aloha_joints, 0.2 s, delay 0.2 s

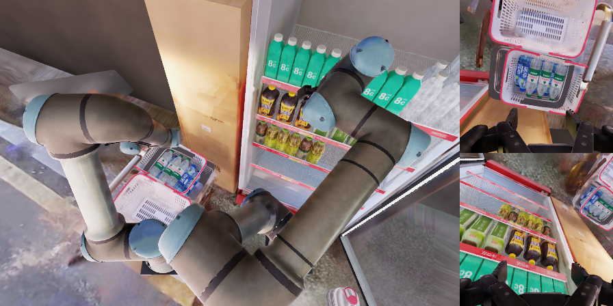R joints 45 -127 110 -95 -71 -40, 370 -287 430, 48 0 -88, 0 100 0, 87. L joints 91 -63 124 -164 -93 19, 533 360 -32, 21 -3 -98, 31 95 4, 68. Camera -189 -9 1009, 53 -1 -85, 0 -100 0
[1.581, -1.099, 2.164, -2.854, -1.615, 0.337, 0.77, 0.793, -2.225, 1.923, -1.656, -1.239, -0.698, 0.99]

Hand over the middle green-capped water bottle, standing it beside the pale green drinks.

[1.608, -0.750, 1.954, -2.908, -1.612, 0.454, 0.78, 0.793, -2.225, 1.923, -1.656, -1.239, -0.698, 0.99]
